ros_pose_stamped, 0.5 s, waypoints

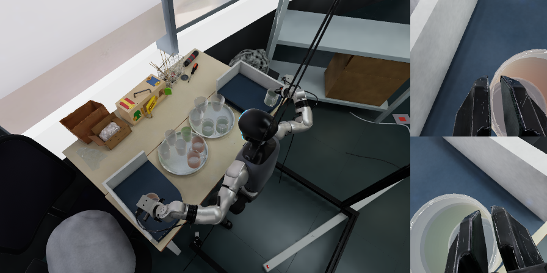R 151 -485 141, 67 -38 -64, -51 -86 -3, 9. L 227 467 140, 74 19 -65, 26 -96 2, 9. Camera -148 498 1164, 34 -39 -85, -76 -65 0
right_pose: {position: {x: 0.1507, y: -0.4849, z: 0.1408}, orientation: {x: 0.873, y: -0.246, z: 0.410, w: 0.101}}
right_gripper: {position: 0.0091}
left_pose: {position: {x: 0.2269, y: 0.4666, z: 0.1396}, orientation: {x: -0.899, y: -0.124, z: -0.417, w: 0.049}}
left_gripper: {position: 0.0091}

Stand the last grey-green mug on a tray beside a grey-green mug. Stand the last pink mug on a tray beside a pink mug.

right_pose: {position: {x: 0.1498, y: -0.4851, z: 0.1644}, orientation: {x: 0.874, y: -0.246, z: 0.407, w: 0.101}}
right_gripper: {position: 0.0000}
left_pose: {position: {x: 0.2262, y: 0.4665, z: 0.1629}, orientation: {x: -0.899, y: -0.124, z: -0.418, w: 0.045}}
left_gripper: {position: 0.0000}
